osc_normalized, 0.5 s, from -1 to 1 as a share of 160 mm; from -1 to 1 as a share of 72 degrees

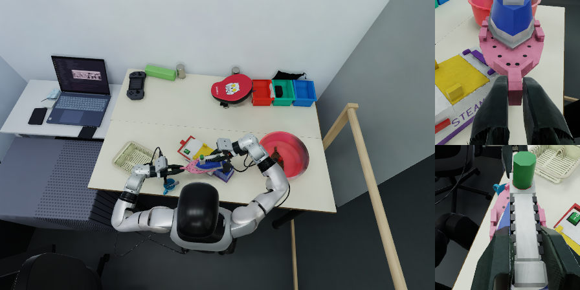R 263 -15 232, -22 84 -50, 97 26 1, 20. L 230 115 173, 26 -94 -22, -96 -27 1, 9. Camera -127 -45 1083, 47 1 -88, 6 -100 2

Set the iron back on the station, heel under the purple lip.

[-0.002, 0.001, 0.006, -0.004, 0.005, 0.005, 0.81, 0.038, -0.152, 0.004, 0.016, 0.006, -0.006, 1.00]
